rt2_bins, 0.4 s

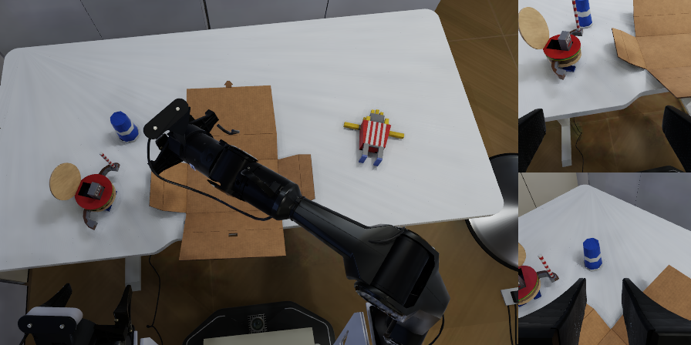R 372 134 216, 62 58 -53, 68 -74 0, 30. L 91 264 161, 81 -7 -58, -10 -100 -2, 100. Camera 31 -22 854, 36 -2 -93, -7 -100 -1

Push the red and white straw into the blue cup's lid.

0 122 159 109 129 127 139 179 128 128 128 128 128 128 0
